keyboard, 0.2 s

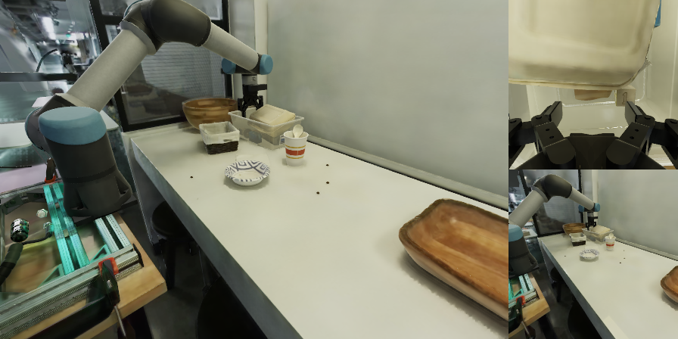R -22 306 1247, 1 100 -2, -82 0 -58, 74. Camera 395, -1 44 90, 100 2 0

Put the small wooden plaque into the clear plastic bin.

> a3 r43 w4 z7
